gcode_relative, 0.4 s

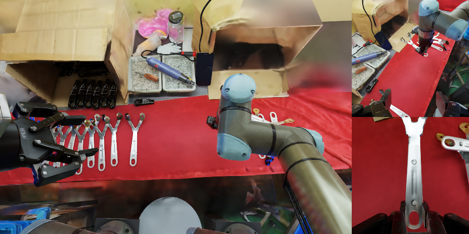R 398 -172 94, -2 -11 -99, -24 -96 11, 26. L 274 179 436, 33 -52 -78, -84 -54 1, 71. Camera 177 -1 788, 37 2 -93, 2 -100 -1

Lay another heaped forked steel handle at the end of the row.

T1 G91 G1 X-38.6 Y151.1 Z-28.9 A3.6 B-0.9 C9.3 S0.0
T2 G91 G1 X0.0 Y0.0 Z0.0 A0.0 B0.0 C0.0 S70.2
